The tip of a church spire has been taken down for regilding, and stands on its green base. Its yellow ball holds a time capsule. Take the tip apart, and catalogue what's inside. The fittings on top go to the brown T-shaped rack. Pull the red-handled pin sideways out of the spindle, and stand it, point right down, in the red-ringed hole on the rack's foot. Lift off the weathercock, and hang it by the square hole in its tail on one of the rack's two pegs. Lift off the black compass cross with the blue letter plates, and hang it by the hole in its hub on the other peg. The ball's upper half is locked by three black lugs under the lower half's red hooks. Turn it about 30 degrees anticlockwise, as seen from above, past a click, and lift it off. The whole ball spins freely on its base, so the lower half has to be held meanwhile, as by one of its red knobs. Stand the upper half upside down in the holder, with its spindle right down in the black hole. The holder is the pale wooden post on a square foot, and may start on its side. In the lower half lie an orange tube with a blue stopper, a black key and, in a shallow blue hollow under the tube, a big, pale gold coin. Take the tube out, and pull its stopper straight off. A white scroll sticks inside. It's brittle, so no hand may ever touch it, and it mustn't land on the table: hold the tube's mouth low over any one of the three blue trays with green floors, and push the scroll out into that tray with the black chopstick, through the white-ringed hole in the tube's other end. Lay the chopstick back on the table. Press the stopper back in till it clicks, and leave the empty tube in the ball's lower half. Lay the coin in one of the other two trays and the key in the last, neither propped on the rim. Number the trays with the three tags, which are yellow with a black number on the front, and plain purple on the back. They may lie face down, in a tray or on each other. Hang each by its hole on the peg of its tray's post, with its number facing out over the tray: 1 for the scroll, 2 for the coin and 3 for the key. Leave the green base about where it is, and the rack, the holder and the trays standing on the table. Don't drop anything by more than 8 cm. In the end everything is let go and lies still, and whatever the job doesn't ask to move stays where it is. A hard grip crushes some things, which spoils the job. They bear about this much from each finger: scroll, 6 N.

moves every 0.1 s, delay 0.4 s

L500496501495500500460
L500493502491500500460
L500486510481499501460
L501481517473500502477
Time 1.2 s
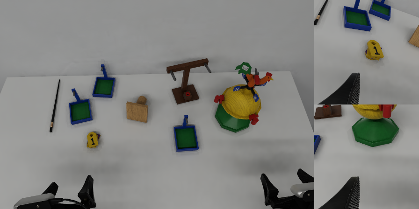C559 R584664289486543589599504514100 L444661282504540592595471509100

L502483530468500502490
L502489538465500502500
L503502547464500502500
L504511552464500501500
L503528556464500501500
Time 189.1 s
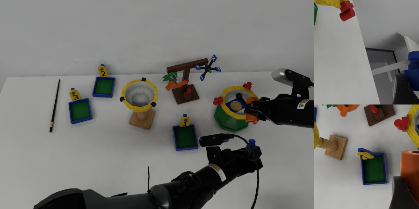C559 R560634322460577550589545504027 L563647299580529552548417473026

R546515555525496466490 L495546521517518534490
R539510552525492465490 L488548525517519535490
R531506548525489465490 L482548527516519536490
R518503541525485466490 L474546531515519536490
R509502537525482467490 L469545533513519536490
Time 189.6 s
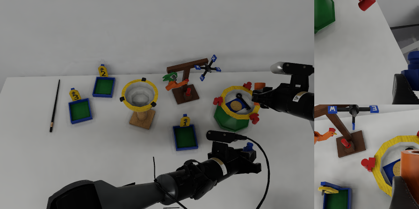C559 R571637339478570568598519512027 L564660302576548543564439454026

R496503529524478468490 L469542530511516531490
R487504524523475470490 L471539526508513526490
R474507514522472473490 L480532519505508516490
R466509507522470475490 L489526512503504509490
R460512496521469479490 L496515508502501503490
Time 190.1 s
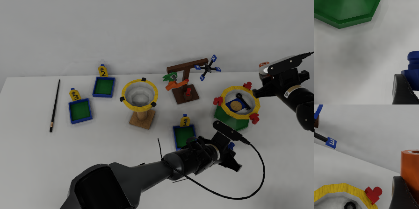C559 R580639359490546588590467527027 L554681312555576535567484428026

R457513488520468482490 L499507506
R464513485515474488490 L501499506
R473511485510480493490 L500499505
R487508490505489497490 L500499504
R496506494501496499490 L500499504
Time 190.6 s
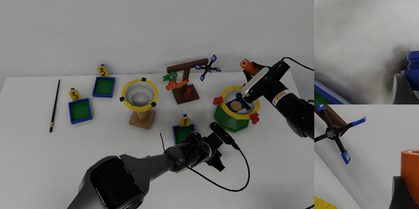C559 R567641363463521591557428540027 L547694316542585533560501420026

R501506497 L500499504
R503506498 L499499504
R503506498 L500499503
R503506498 L500499502
R503505498
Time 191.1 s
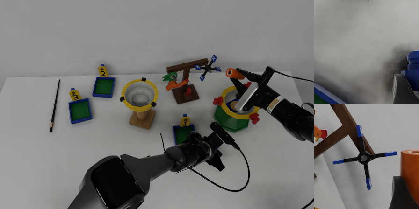C559 R558642359445513582542419541027 L547694316542584534560502420026

R502503499
hold
hold
hold
L501500500500500500514
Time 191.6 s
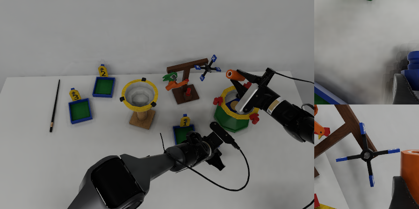C559 R558643359445514582542419542027 L547694317542584534561501421026

L501500500500500500511
L500500500500500500508
hold
hold
hold
L500495499
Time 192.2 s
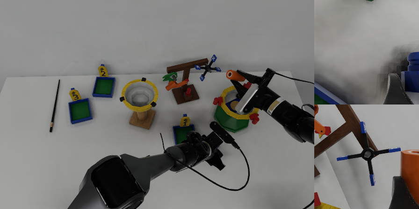C559 R559644359445515582542419542027 L547694317542584534561501421036

L499490498
L496477495501501498500
L494465493502501496500
L481460485502501496500
L469461478502501497500
L452471468500500499500
L441479463
L438489477500496500500
L440495493501493500500
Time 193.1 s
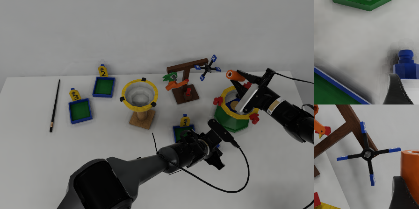C559 R559644359445515582542419542027 L545686315545582536561501421036

L444498522503488499500
L446500543505484498500
L444501554506482497500
L441501556506481496500
L436501552506481496500
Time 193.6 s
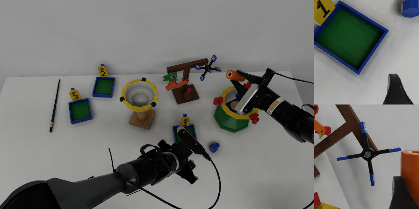C559 R559644359445515582542419542027 L520678304543582538565501424036

L433502548506481497500
L429504541506482497500
L427506536505483498500
L424507529504482497500
L423508523503482496500
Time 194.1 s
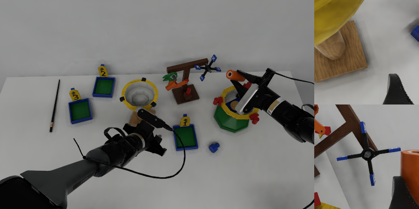C559 R559644359445515582542419542027 L494678326533577555584504445036

L421507515503482496500
L420507510503482495500
L419507502503482495500
L420508496503482494500
L424507494504483494500
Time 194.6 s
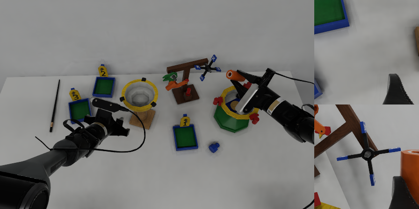C559 R559644359445515582542419542027 L461679339518570569596504471036

L428506495504484494500
L439505514505488496500
L448504532505492499500
L458503552506496502500
L464503560506498504500
